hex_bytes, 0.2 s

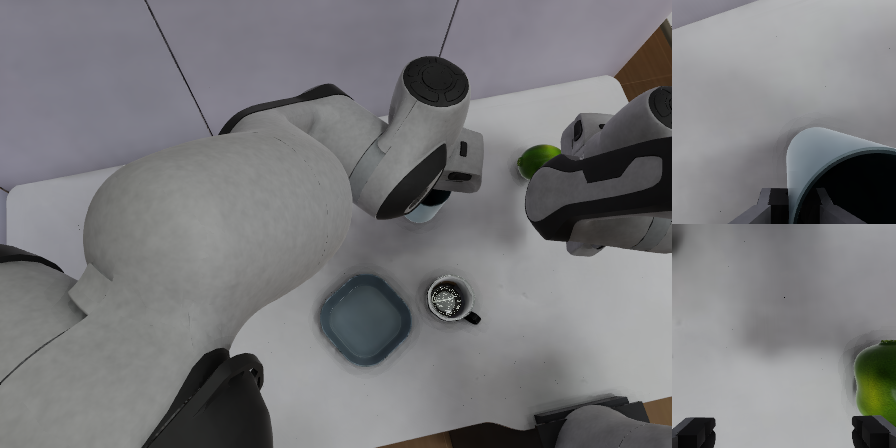R 367 734 273, 0 100 -1, 9 1 100, 76. L 113 712 294, 3 100 0, 99 -3 -14, 6. Camera 835, 0 95 31, 100 0 0

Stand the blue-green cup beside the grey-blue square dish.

8008008008008008000147FA7F37DD80B808808FFF
